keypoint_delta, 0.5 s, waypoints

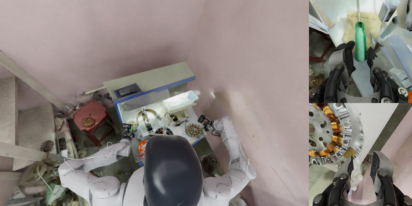R 470 1156 395, -26 94 22, 65 0 76, 33. L -179 1144 353, 8 65 76, 99 3 -13, 21. Camera 1184, 2 88 48, 100 -2 0

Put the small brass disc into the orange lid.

R496509499496499496502499503 L500509500479500503520501497
